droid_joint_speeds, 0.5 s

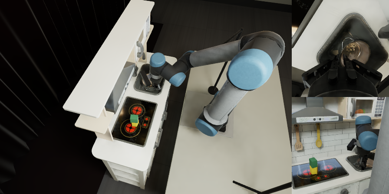R joints -204 -94 137 -141 -98 -64, 398 -72 -6, 6 -19 -98, 63 -75 18, 16. Camera 241 659 927, 16 -56 -82, -96 -28 0

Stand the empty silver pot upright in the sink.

[0.04, -0.15, -0.11, 0.29, -0.03, 0.06, 0.68]
